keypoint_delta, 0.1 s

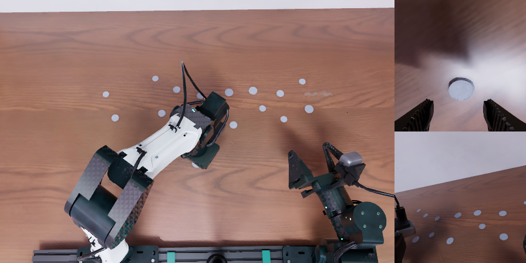R 225 719 203, -32 7 94, 90 34 28, 96. L -31 861 236, 1 100 0, 83 -1 -56, 34. Camera 906, -4 94 33, 100 4 0

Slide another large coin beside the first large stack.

R500500500 L487480534507500524502501491
